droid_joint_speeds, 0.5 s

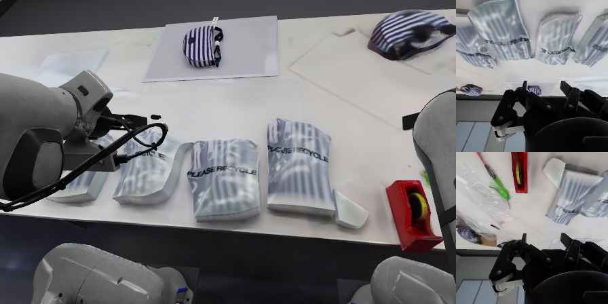R joints -23 -65 13 -166 25 129 -29, 351 -343 367, 50 0 -87, -3 100 -2, 88. L joints -14 -69 22 -166 24 131 -10, 354 340 374, 53 -3 -85, 3 100 -2, 88. Camera -6 -7 838, 51 16 -84, 9 -99 -13

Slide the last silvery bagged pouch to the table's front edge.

[-0.02, 0.00, 0.01, 0.01, 0.01, -0.01, -0.01, 0.00, -0.01, 0.01, 0.00, 0.01, 0.00, -0.01, 0.00, 0.02]
